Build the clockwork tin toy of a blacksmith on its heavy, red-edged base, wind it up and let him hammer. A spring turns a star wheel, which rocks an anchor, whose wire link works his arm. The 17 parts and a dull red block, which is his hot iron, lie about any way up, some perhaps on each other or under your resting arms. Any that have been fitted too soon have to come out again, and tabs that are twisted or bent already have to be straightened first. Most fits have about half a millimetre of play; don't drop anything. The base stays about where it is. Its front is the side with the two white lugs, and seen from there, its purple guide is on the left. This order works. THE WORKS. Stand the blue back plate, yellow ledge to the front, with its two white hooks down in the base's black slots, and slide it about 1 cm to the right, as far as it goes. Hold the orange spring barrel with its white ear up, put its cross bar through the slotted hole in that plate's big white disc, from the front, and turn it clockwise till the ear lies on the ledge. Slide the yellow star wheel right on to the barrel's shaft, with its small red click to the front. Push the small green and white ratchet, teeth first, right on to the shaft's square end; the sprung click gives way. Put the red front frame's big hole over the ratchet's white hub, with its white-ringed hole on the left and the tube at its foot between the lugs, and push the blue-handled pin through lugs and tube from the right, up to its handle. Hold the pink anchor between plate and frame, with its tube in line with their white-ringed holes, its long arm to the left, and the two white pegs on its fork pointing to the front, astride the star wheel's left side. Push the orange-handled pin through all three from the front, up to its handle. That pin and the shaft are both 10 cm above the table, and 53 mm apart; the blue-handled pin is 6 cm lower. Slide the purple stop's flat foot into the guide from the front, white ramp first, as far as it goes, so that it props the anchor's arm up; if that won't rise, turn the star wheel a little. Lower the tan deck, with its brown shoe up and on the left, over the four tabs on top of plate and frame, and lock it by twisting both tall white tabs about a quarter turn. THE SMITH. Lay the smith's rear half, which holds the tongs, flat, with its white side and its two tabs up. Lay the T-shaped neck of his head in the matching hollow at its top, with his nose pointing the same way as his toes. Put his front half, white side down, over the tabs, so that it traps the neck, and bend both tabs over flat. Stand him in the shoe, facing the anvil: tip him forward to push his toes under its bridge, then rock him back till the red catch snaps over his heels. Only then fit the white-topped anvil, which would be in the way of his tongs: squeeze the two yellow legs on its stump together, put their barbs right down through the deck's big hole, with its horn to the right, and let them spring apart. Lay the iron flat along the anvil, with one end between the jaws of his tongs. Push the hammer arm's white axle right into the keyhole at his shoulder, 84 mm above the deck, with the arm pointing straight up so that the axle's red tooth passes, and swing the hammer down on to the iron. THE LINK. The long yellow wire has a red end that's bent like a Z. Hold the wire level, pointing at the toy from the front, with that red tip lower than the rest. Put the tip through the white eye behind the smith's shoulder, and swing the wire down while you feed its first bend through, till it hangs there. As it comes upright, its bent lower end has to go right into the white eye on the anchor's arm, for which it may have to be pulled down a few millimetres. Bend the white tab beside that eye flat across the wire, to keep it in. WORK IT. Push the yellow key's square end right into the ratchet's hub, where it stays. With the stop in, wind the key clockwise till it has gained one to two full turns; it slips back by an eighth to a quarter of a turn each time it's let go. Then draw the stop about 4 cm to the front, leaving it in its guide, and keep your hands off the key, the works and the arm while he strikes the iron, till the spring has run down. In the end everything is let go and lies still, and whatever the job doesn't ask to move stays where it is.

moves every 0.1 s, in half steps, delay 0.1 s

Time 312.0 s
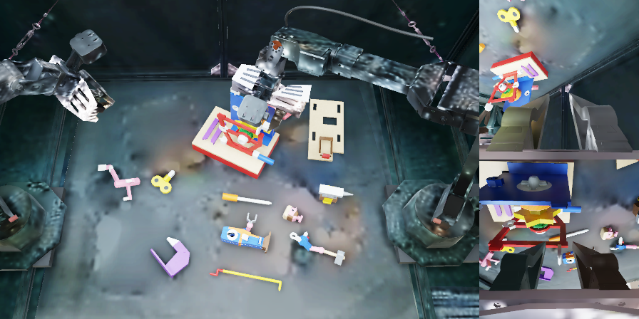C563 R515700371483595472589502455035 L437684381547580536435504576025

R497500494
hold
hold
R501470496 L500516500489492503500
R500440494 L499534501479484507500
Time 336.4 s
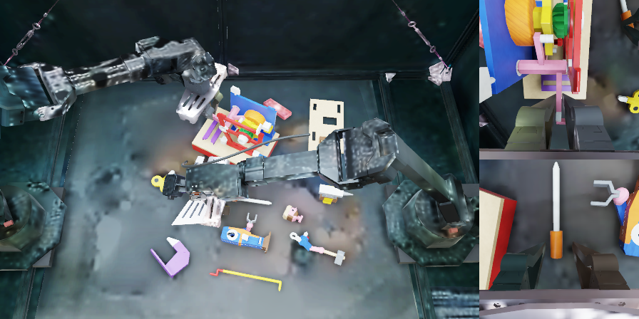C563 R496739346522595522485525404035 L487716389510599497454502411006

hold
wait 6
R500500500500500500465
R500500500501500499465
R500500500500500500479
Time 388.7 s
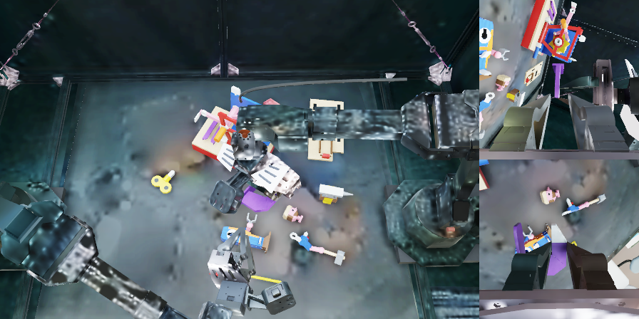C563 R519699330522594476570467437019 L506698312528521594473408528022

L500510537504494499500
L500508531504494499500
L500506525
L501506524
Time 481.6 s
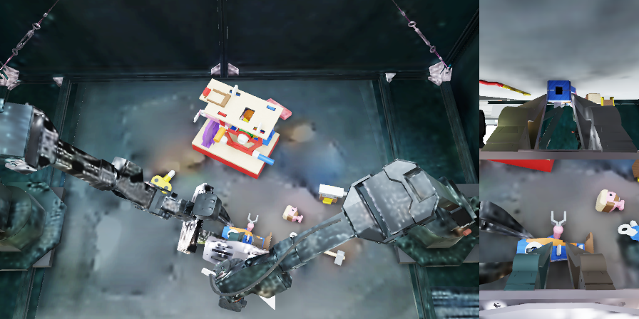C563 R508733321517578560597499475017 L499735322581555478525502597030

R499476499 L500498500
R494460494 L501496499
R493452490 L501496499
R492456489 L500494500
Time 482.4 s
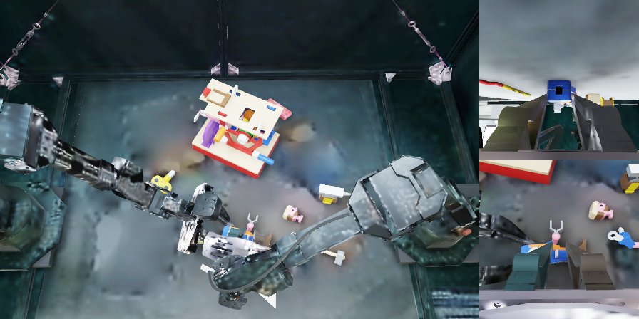C563 R509725321519577561596497473017 L499735322580556478525502597030

R489470486 L501490499
R490472487 L501490499
R490474487 L501488499
R492480489 L501486499
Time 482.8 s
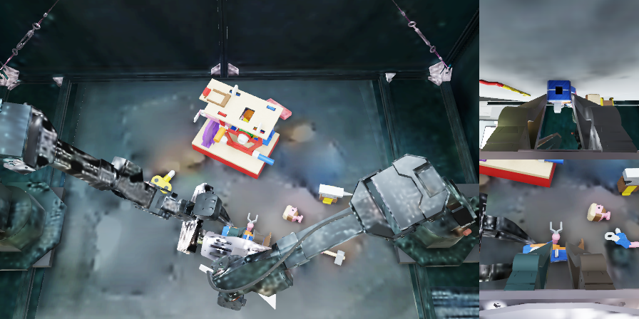C563 R509722320519577561596497473017 L498735322580556478525502597030

R492486489 L501484499
R492486489 L503484497
R493488490 L503484497
R492488491 L504484499
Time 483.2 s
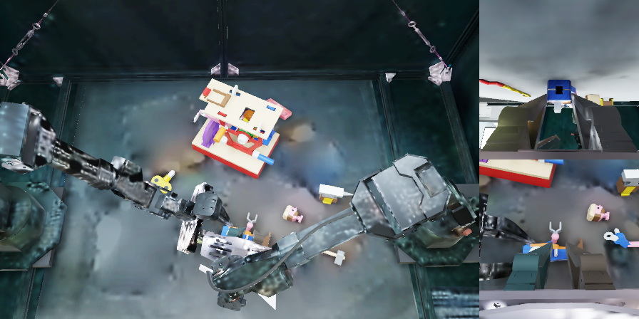C563 R508721320519577560596497473017 L498735322579557478525502597030

R493490493 L504486499
R496494496 L504486499
L504486499
L504486499
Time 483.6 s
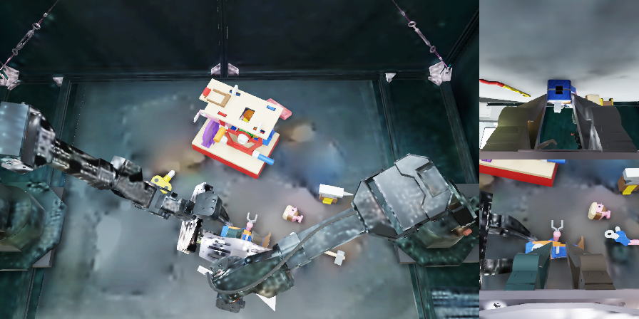C563 R508720319517578560597499474017 L498735323579557478524503597030

L504486499
L503490500
L501496499
hold
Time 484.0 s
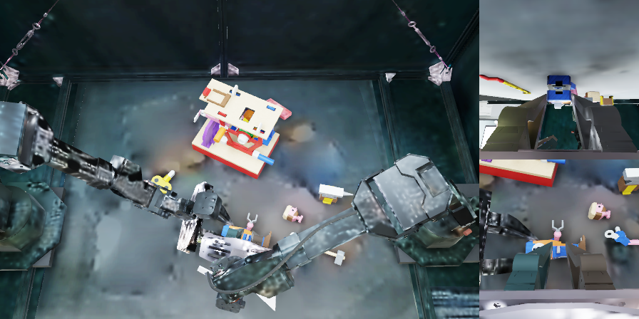C563 R508720319517578560597499474017 L499733322580556478525502597030

hold
hold
R500500500499500499529 L500492500
R500500500500500500529 L500484500
R500500500500500500517 L500480500
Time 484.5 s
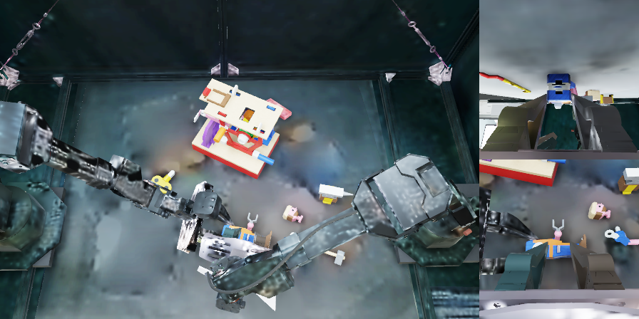C563 R507720318517578560597499474036 L499732322580555478525502597030

L500478500
L500468500
L500456500
L480464522
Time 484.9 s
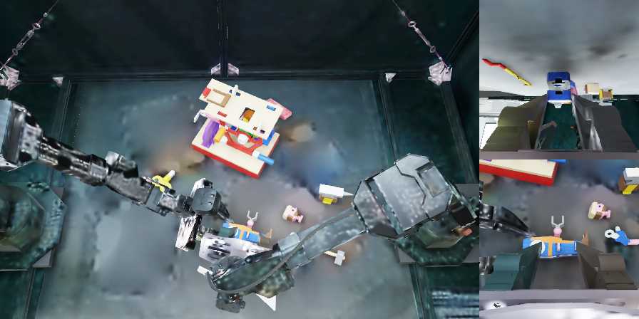C563 R507720318517578560597498474045 L498728322580555478524503597030

L460478542504500499490
L450492558
L443498559
L435504550
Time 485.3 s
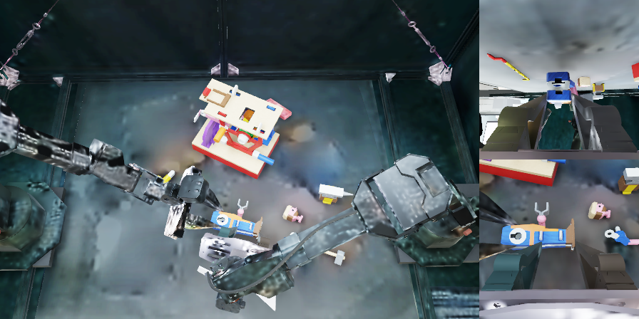C563 R507720318517578560597498474045 L492723328581555479525501597030

L430506549
L450508535
L446504525
L432502516
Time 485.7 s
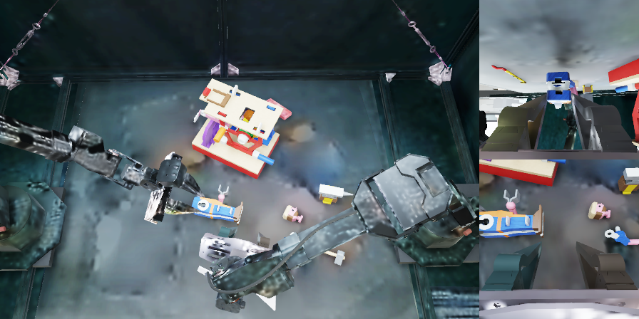C563 R507720318517578560597498474045 L481723336581554479524501597030

L421498519
L443504517
R503504509499510510500 L443498502
R507508516494520520500 L434494490497500506490
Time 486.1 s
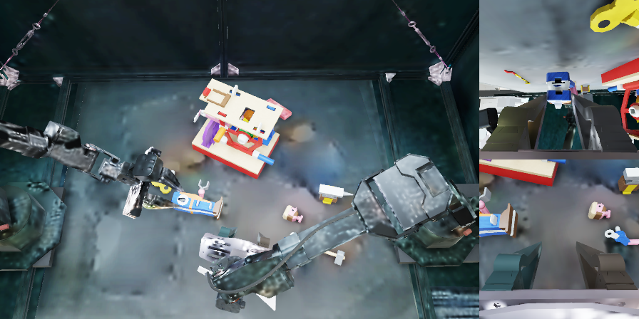C563 R507720318517579559597499474045 L470721338582554479525500597030

R510510518494518517500 L446496491
R514512526494524517500 L446498491
R517516531493530521500 L442498487
R520518534490534524500 L458502491
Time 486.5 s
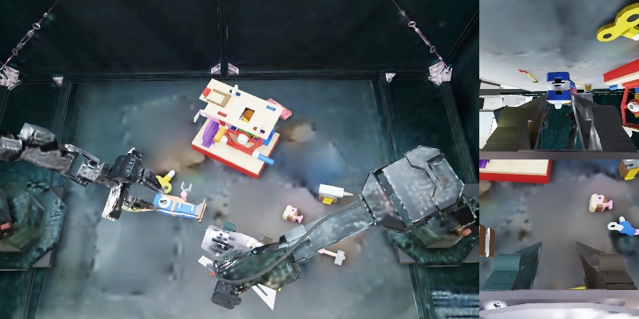C563 R508720320512583555592511463045 L461718335581554478525501597030

R521518533490534524500 L479508498
R524520530490534524500 L491514503499500507490
R525520528491536523500 L496514504497500506490
R524520527489536523500 L497514506
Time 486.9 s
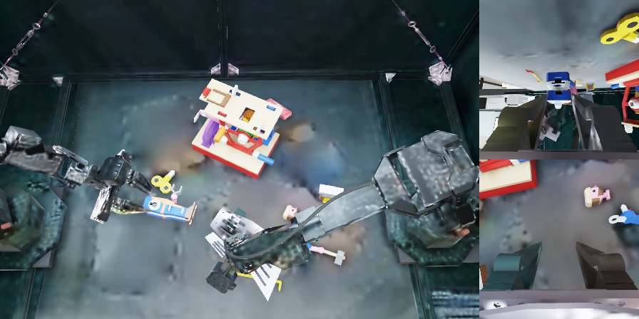C563 R510722323508588547580523445045 L457717334581554478526501597030

R525520528490536521500 L500514506
R527520527490538521500 L500510503
R527522524490538521500 L501506501
R528524523489538520500
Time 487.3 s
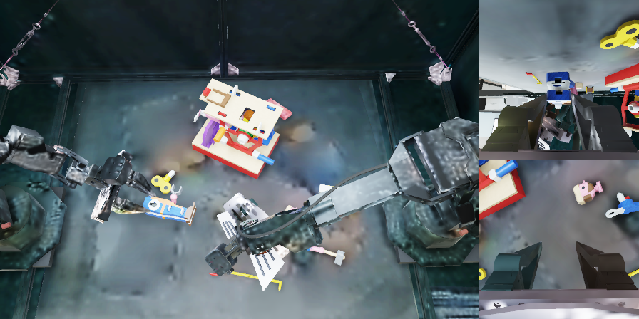C563 R513723326503591541562530428045 L456718334580555477525503597030

R528522523489538520500
R530522521487538518500
R530522521487538518500
R531522520487538518500
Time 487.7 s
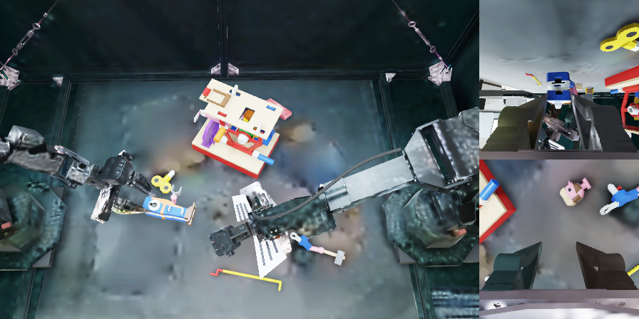C563 R517724329497594534540532414045 L456719334580556477525503597030

R530522519487540518500
R531522517487540515500
R531522517487540515500
R531524517487540515500
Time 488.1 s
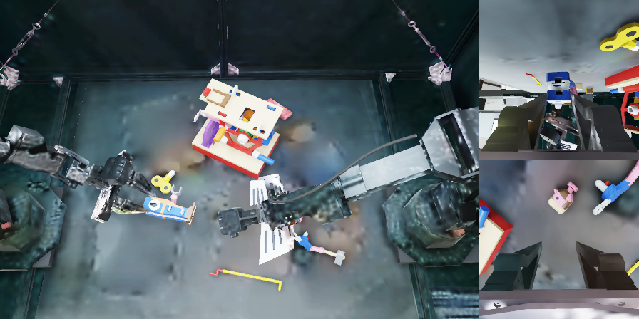C563 R520725331491596527515528405045 L457719334580556477525503597030

R531524517487540515500
R530524516486540514500
R532524516486540514500
R532524516484540513500
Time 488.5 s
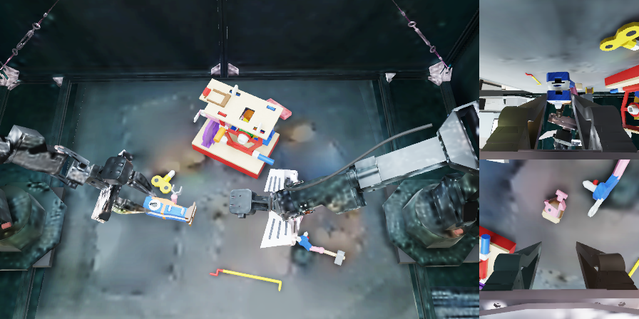C563 R524726332485596522490521403045 L457719334580556477525503597030

R531524514484540513500
R531526514486538511500
R528524512489534508500
R527522510490528507500
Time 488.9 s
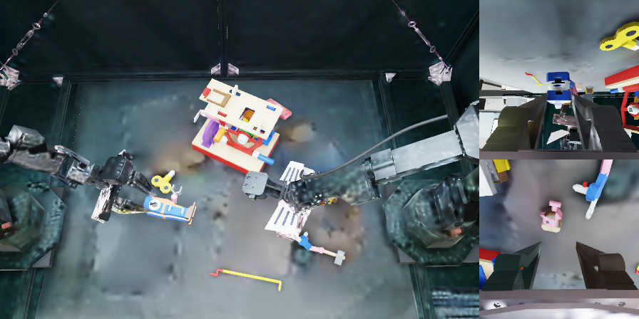C563 R527727334479596518467510406045 L457719334580556477525503597030

R527522510490526504500
R525522512489528506500
R525524512489528506500
R521524510493520501500
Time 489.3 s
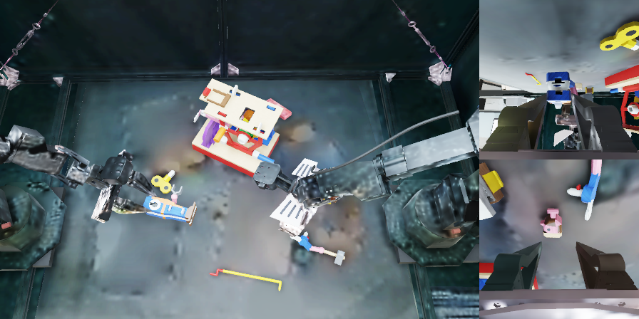C563 R530727335475596515453502412045 L457719334580555477525503597030

R516522507497510497500
R514522506500504494500
R513522507500504494500
R513522507500504494500
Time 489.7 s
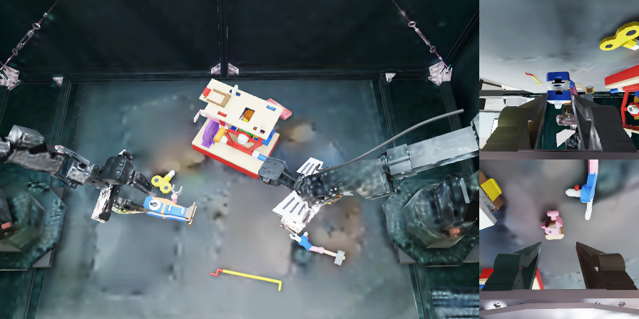C563 R531727335473595515448499414045 L457719335580555477525503597030

R513520504499504493500
R510518504500502494500
R508514503
R506508503
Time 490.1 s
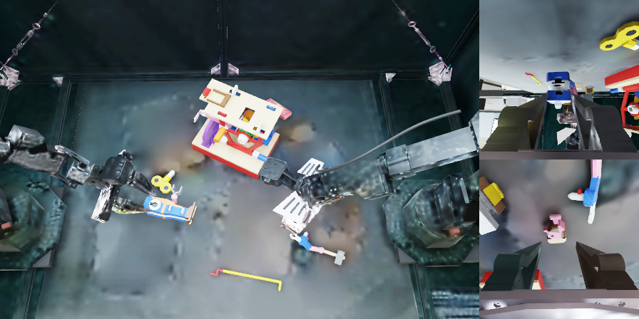C563 R532729335475596515447500415045 L457719335580555477525503597030

R503504503
hold
hold
hold
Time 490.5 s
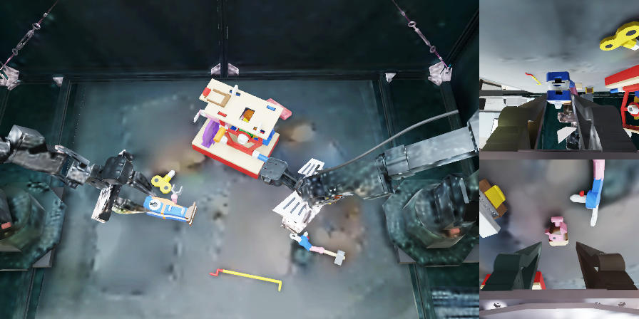C563 R532730336476596515447500415045 L457719335580555477525503597030

hold
R496514501
R493528504
R491530506500498500500
R493526504
R494518503
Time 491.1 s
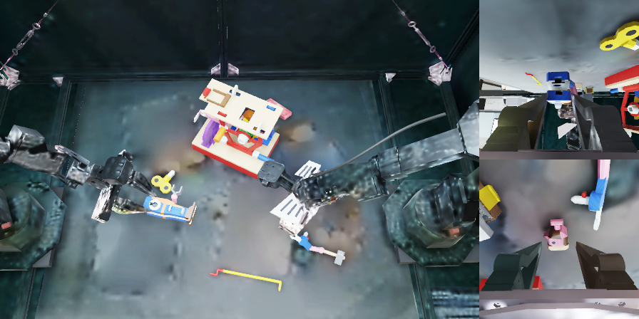C563 R531734336476596515447500415045 L457719335580555477525503597030

R496516501
R497516503
R497516503
R497516503
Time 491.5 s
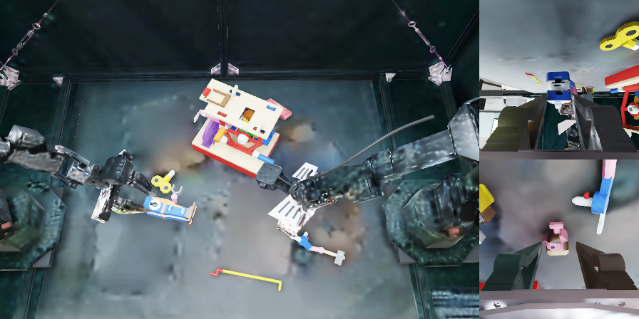C563 R530737337476596515448500415045 L457719335580555477525503597030

R496512501
R499508501
hold
hold
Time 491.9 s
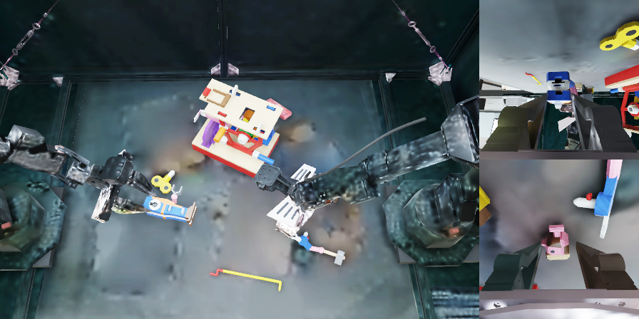C563 R530739337476596515448500415045 L457719335580555477525503597030

hold
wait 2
R500500500500500500460
R500500500500500500460
R500500500500500500469
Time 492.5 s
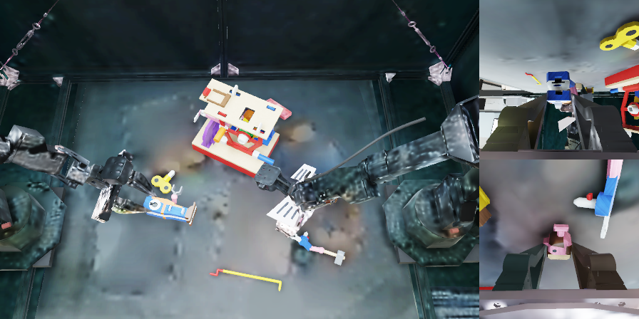C563 R530739337476596515448500415030 L457719335580555477525503597030

R500500500500500500473
R500500500500500500473
R499498499500500500473
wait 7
R500470500
R500438500
R463418494501492504490
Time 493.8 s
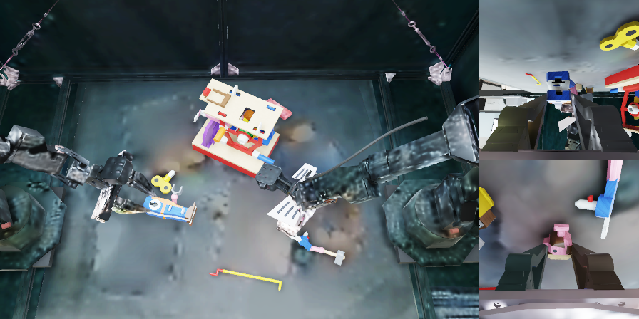C563 R531738337477596515447501415028 L457719335580555477525503597030

R427414488501484510490
R411434481503482511490
R408452478503482511490
R410468474504480510490
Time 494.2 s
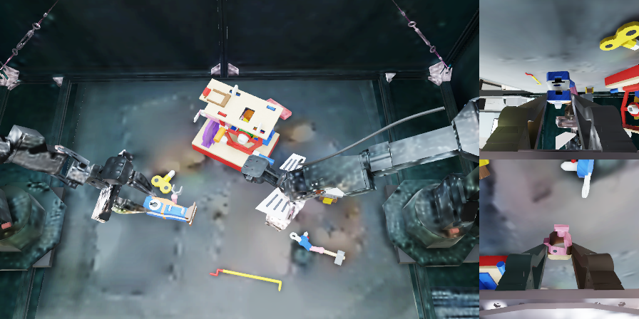C563 R521726336473595514453500412028 L457719335580555477525503597030

R432476480503484509490
R432482480503486509490
R422486478503484509490
R411486472503482509490
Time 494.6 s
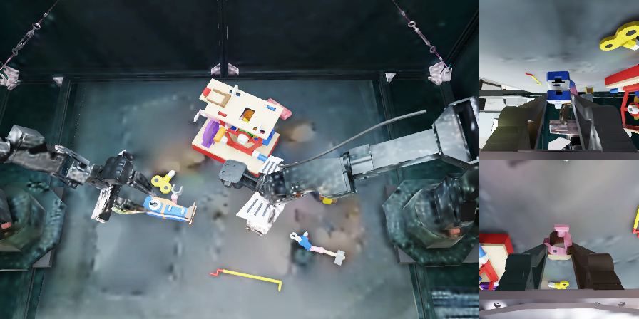C563 R510724334469594513460500408028 L457719335580555477525503597030

R432486477503486509490
R432490474501486510490
R425494473503484509490
R425492473503484511490
